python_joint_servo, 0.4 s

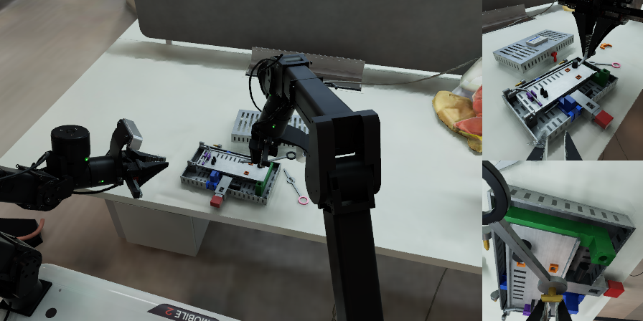R joints 29 130 122 -73 -14 110, 395 -26 83, -2 28 -96, -98 -18 -3, 6. L joints -14 66 15 33 30 11, 294 151 111, 69 -68 -26, -70 -71 0, 13. Camera -213 -181 690, 68 21 -70, 30 -95 0
right.servo_j([0.498, 2.275, 2.125, -1.266, -0.242, 1.920])
right.gripper.move(0.006)
left.servo_j([-0.243, 1.146, 0.263, 0.572, 0.532, 0.191])
left.gripper.move(0.013)

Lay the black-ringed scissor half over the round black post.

right.servo_j([0.615, 2.463, 2.391, -1.238, -0.253, 2.274])
right.gripper.move(0.000)
